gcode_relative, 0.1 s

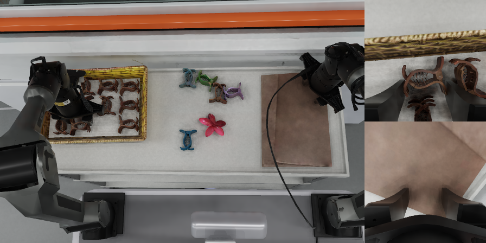R 311 -270 -59, 4 2 -100, 90 44 5, 51. L 252 357 -43, -18 7 -98, 9 99 6, 52. Camera 3 0 846, 25 8 -96, -2 -100 -9

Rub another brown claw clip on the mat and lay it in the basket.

T1 G91 G1 X0.0 Y0.0 Z0.0 A0.0 B0.0 C0.0 S49.8
T2 G91 G1 X0.0 Y0.0 Z0.0 A0.0 B0.0 C0.0 S64.6
